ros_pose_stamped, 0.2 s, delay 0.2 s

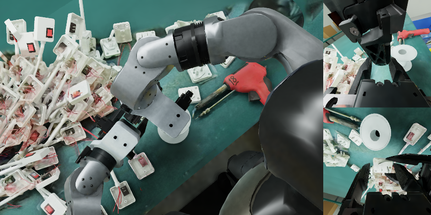R 274 46 103, 11 -12 -99, -25 96 -15, 53. L 272 65 100, 36 -89 -27, -91 -27 -32, 34. Camera 63 165 770, 27 -20 -94, -62 -78 -1
right_pose: {position: {x: 0.2739, y: 0.0464, z: 0.1032}, orientation: {x: -0.132, y: 0.988, z: -0.068, w: 0.047}}
right_gripper: {position: 0.0532}
left_pose: {position: {x: 0.2722, y: 0.0649, z: 0.1002}, orientation: {x: 0.577, y: -0.549, z: 0.551, w: 0.251}}
left_gripper: {position: 0.0343}

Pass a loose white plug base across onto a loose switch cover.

right_pose: {position: {x: 0.2727, y: 0.0465, z: 0.1310}, orientation: {x: -0.132, y: 0.988, z: -0.064, w: 0.047}}
left_pose: {position: {x: 0.2703, y: 0.0643, z: 0.1009}, orientation: {x: 0.573, y: -0.550, z: 0.552, w: 0.254}}
left_gripper: {position: 0.0244}
